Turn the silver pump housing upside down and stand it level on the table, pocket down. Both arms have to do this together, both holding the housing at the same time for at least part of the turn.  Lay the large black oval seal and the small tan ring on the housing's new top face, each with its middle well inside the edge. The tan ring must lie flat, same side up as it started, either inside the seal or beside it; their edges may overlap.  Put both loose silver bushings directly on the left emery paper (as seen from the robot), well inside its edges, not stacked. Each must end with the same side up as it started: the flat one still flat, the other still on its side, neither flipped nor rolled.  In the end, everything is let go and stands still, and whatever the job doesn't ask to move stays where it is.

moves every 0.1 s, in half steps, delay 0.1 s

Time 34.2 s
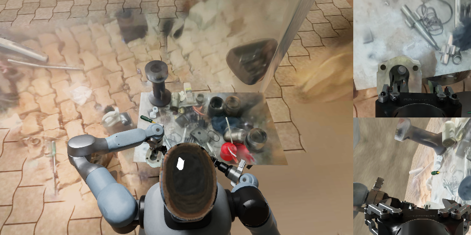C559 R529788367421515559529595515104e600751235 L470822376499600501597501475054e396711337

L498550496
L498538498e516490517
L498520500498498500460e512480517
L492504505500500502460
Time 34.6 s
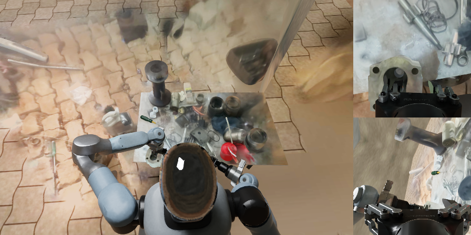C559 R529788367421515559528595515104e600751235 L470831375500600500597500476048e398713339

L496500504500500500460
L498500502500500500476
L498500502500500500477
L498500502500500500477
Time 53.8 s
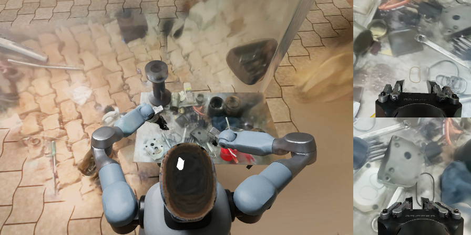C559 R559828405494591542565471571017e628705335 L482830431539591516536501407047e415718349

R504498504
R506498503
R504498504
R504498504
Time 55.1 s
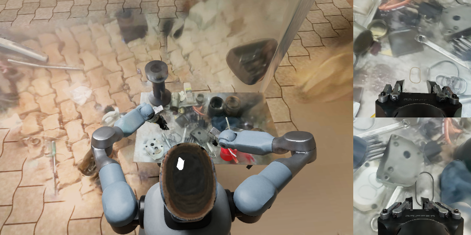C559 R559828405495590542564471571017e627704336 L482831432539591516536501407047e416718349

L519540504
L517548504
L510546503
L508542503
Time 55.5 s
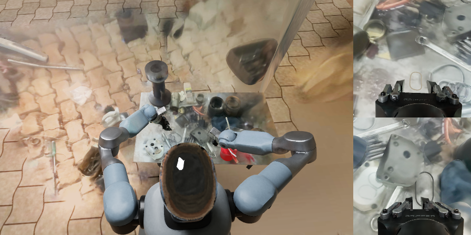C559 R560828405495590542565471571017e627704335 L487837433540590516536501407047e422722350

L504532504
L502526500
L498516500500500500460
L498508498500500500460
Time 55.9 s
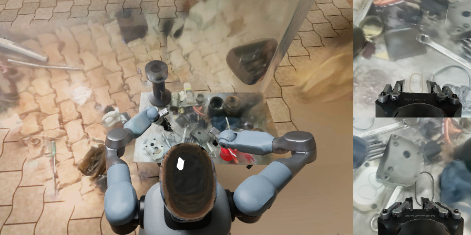C559 R560828405495590542565471571017e627704335 L488842434540590516536501407041e427726351

L496506496498500502465
L496506496498500502475
L496506496500500502475
L496506496500500500475
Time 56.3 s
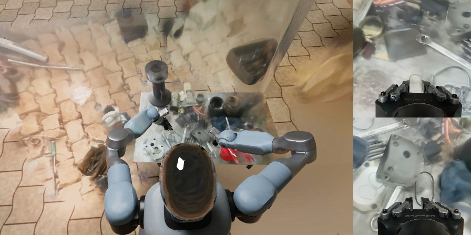C559 R560828405495590542565471571017e627704335 L489843434540590516536500407025e428726351

L495482494
L493458495
L500434502
L506426501
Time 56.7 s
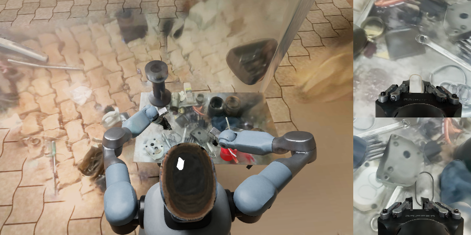C559 R560828405495590542565471571017e627704335 L487838433539591515537500407025e424723351

L506456499
L502484500
L500502498
hold
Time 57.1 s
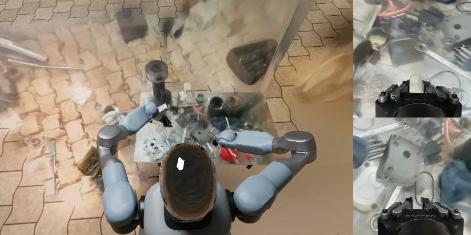C559 R560828405495590542565471571017e627704335 L488830434540590516536500407025e420719351

hold
hold
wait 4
L486490477
L474480458
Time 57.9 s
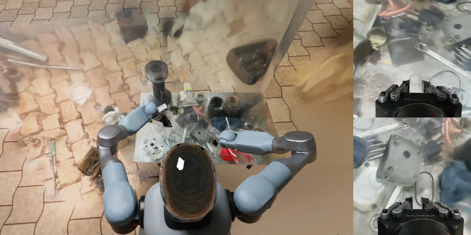C559 R560828405495590542565471571017e627704335 L488830433540590516536500407025e418718350

L462466437500498500490
L464456423
L459450410500500498490
L459448406502498498490
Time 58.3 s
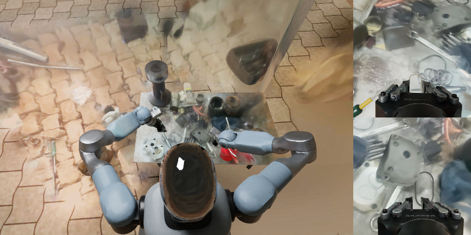C559 R560828405495590542565471571017e627704335 L477825420538591516538500408025e402714342

L459450408
L463452409e429454433
L466456421500500500490e442454439
L465462427
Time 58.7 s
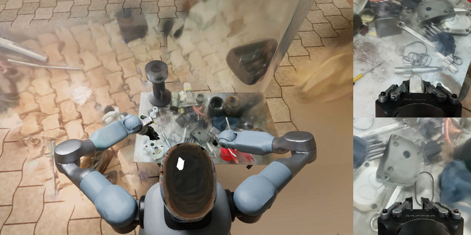C559 R560828405495590542565471571017e627704335 L467816402539591517540501408025e386707327

L474492440500500498490
L478520456
L487540473
L495544488e507500511
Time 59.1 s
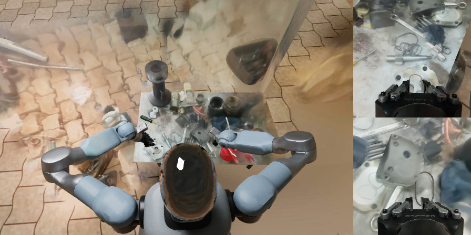C559 R560828405495590542565471571017e627704335 L462815392539590517540500408025e379703319

L498536498e510496519
L496526500
L498512504500498502515
L500504502500498502515
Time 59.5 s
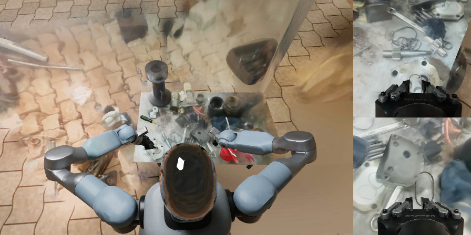C559 R560828405495590542565471571017e627704335 L461822391539590517540500409025e380704321

L502500500500500500513
hold
hold
hold
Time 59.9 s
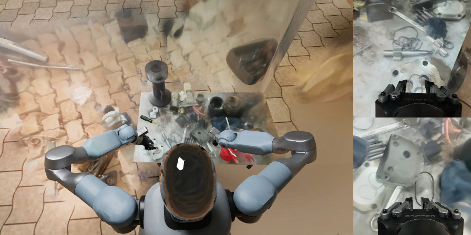C559 R560828405495590542565471571017e627704336 L461822391539591518541500409039e380703320

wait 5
R500512504 L491472495
R501526508 L481444492
R499540510 L440424498502498500514
R499546514e471506531 L409420499504500500514
R499540514e471502533 L382434502504498502526
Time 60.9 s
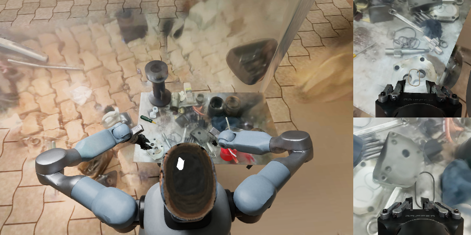C559 R559833407495590542565471570017e625706338 L454811389539591516540499408047e376698314

R502530516 L376450502502498502520
R499524514 L390464505502498502522
R499522508 L410472507502496500513
R498514502500500500482 L452484505500498500507
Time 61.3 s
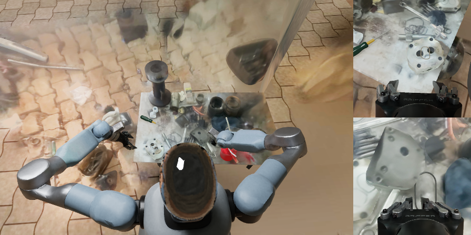C559 R560839410495590543565470570017e621707342 L432802388539591517540500408075e371693301

R498506500500500500482e491494511 L478494506
R496502498500498500491e493492509 L496496504
L496498504
R496502498 L496498504
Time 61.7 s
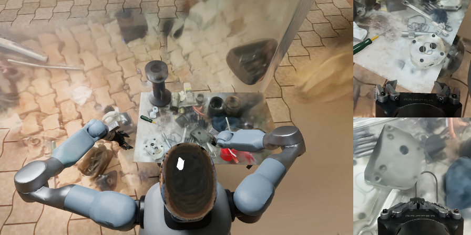C559 R560840410495590543565470570001e619707344 L428801388539591517540500409079e370692299

R496502498 L496498504
R502490500 L496498504
R508478503 L496498502
R509458505
R502446502
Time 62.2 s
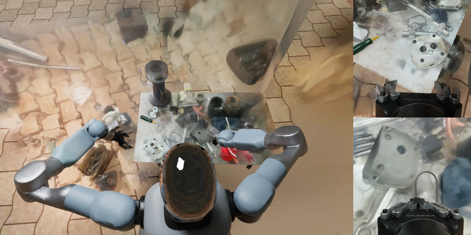C559 R562837411495590542565470570001e621704343 L428801388539591517540500409079e370692299

R496444500e510458497
R492446499e506456499
R492468501
R496490498
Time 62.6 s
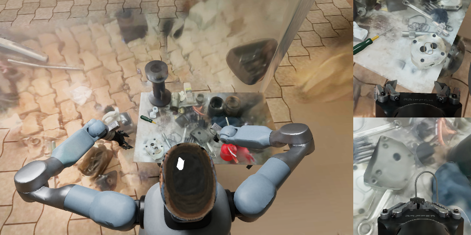C559 R562827412495590543565470570001e623698341 L428801388539591517541500409079e370692299

R498500496
R496500496
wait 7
R473494495502490498499
R447488489502478496499
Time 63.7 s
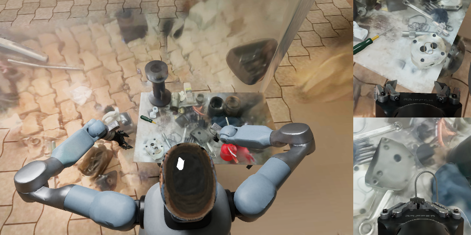C559 R561826411495590543563470571001e623697342 L428801388538591517541500409079e370692299

R412482481504466496499
R397478478504460496499
R380476470503454494499e445470552
R377472472505450493499e431464557
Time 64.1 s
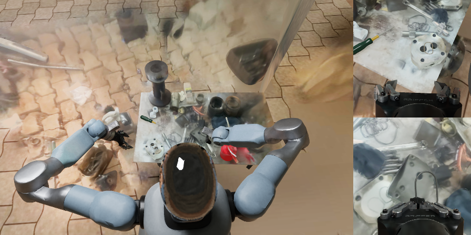C559 R543823407488590543543466584001e616695348 L428801388538591517541500409079e370692299

R370470469505446493499
R376472470505448491499
R372472470505450491499
R374472470505450493499
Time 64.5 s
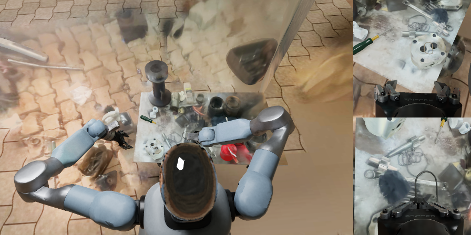C559 R516817400477589539507461592001e601688359 L428801388538591517541500409079e370692299

R375472472505450493499e391452541
R379474476505450491499e385450535
R386472483505452491499
R394474484505456493499
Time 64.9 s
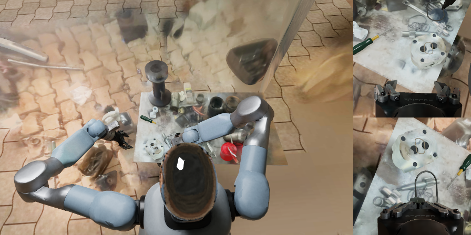C559 R490812392468590531471460587001e579680367 L428801388538591517541500409079e370692299

R402476488507460493499
R408480489506464495499
R429502495504474498499e456524506
R446524499504480498499e475548509
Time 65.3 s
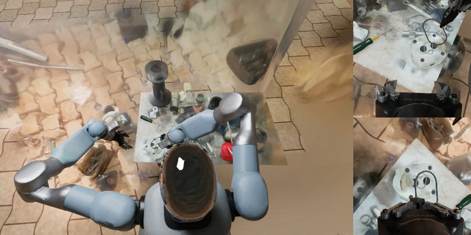C559 R470809388464590524446459573001e562676369 L428801388538591517541500409079e370692299

R471546495500490498499
R486546499
R501538506e510550503
R502530504e518548502
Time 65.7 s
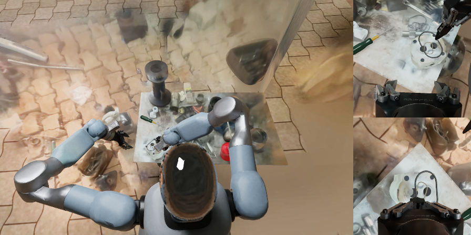C559 R465816387464590523440459569001e559684370 L428801388538591517541500409079e370692299

R500516502498502500514
R498504502500502500512
R498498504500500500509
hold
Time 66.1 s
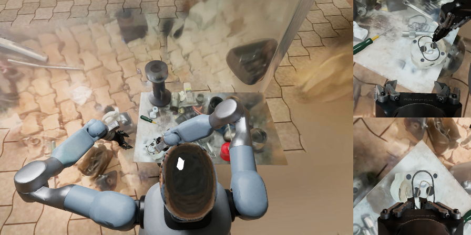C559 R465819388464590523441459569011e561689370 L428801388538591517541500409079e370692299

hold
hold
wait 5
R506480497
R510460495
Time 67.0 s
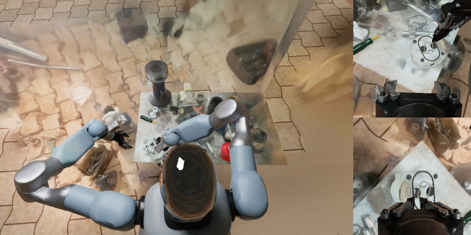C559 R465819388464591522440459569012e562688370 L428801388538591517541500409079e370692299

R523432490500502502514
R534418483500500502514e567456491
R544414478500500500538e575452485
R548418475500500500531
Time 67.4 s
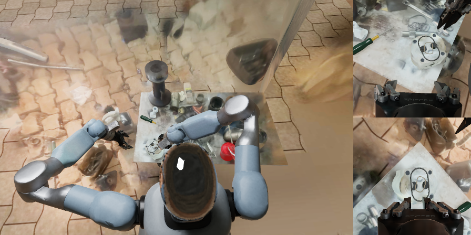C559 R471805386464590523441459569028e570680369 L428801388538591517541500409079e370692299

R540434478500498500535
R532450483500500500521
R515474486498500500512
R505492493
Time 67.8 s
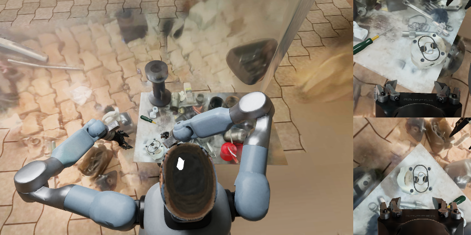C559 R479793383464590523441459569068e580672366 L428801388538591517541500409079e370692299

hold
hold
hold
hold
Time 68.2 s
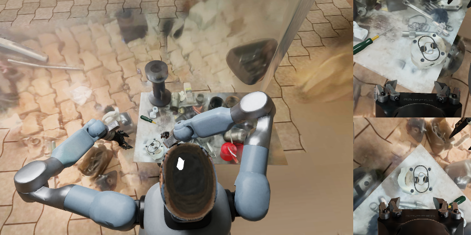C559 R479793383464590523441459569069e581671365 L428801388538591517541500409079e370692299

hold
hold
hold
hold
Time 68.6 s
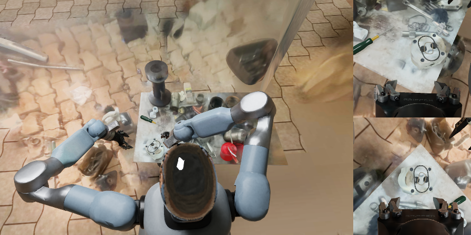C559 R479793383464591523441459569069e581671365 L428801388538591517541500409079e370692299

hold
hold
hold
hold
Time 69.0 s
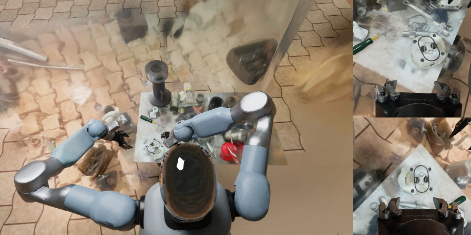C559 R479793383464591523441459569069e581671365 L428801388538591517541500409079e370692299

hold
hold
hold
hold
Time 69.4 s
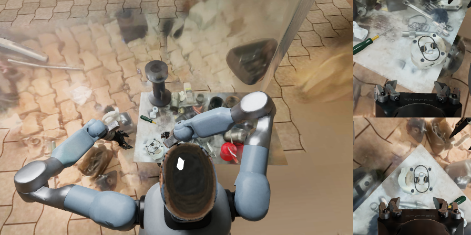C559 R479793383464591523441459569069e581671365 L428801388538591517541500409079e370692299

done
